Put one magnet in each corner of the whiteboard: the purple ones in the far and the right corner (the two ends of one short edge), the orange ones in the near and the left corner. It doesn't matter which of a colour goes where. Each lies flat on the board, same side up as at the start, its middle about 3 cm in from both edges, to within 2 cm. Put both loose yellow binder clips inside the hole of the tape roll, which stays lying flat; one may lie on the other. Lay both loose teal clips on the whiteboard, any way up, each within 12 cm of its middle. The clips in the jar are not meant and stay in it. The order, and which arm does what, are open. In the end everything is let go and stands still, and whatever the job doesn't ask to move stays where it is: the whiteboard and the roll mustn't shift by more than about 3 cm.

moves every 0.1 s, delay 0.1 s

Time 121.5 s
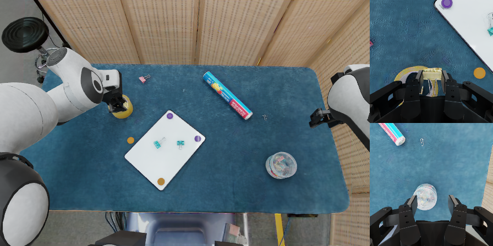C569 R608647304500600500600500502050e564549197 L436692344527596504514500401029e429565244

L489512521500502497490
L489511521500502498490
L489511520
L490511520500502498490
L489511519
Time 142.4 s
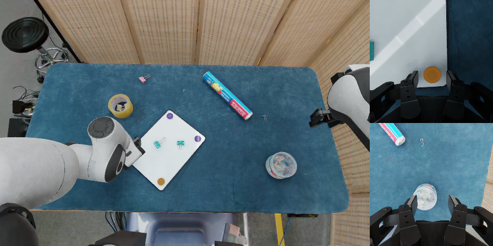C569 R608647304500600500600500502050e564549197 L444712295500600499430500428048e435556231

L495453495
L487436488
L480425481
L474424474
L471427469
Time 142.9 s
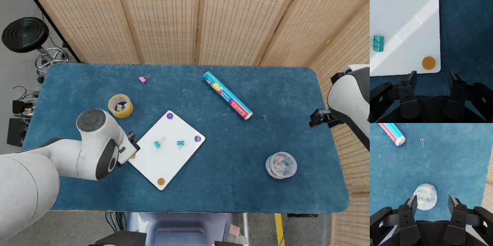C569 R608647304500600500600500502050e564549197 L440697294498600499431498428050e434551217

L480450474
L490472482501501497500
L500491489500501497500
L504502494499502497500
L505506498498502497500
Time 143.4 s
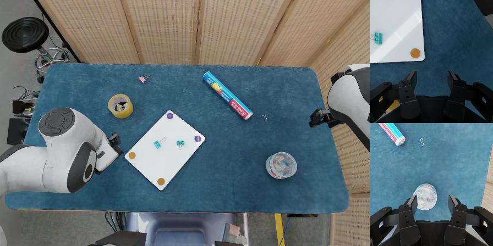C569 R608647304500600500600500502050e564549197 L433680287497600501432499427050e432547193

L505505500499502497500
L504504501499501497500
L503504502
L502504502
L501503502
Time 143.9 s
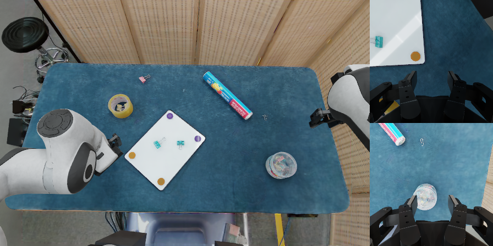C569 R608647304500600500600500502050e564549197 L434681286500600500431500428050e432547193

L501502503
L500501504
L500499504
L499499505
L499499505
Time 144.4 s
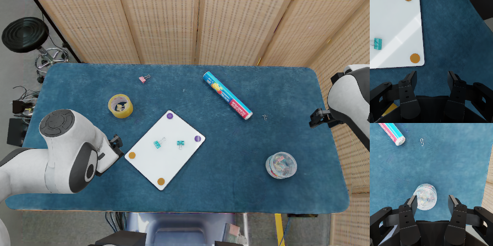C569 R608647304500600500600500502050e564549197 L434682286500600499431499428050e432547194

L499499503
hold
hold
hold
hold
